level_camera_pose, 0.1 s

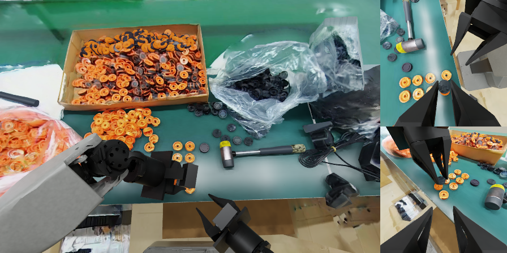R 41 508 12, -62 49 61, 71 1 71, 42. L -19 491 64, 60 79 -9, -16 1 -99, 25. Camera 547, 0 92 40, 100 0 0
R510627253438549561571501571042 L495623266560579491484501401025

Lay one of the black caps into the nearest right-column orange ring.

L496623266561579491484501401019
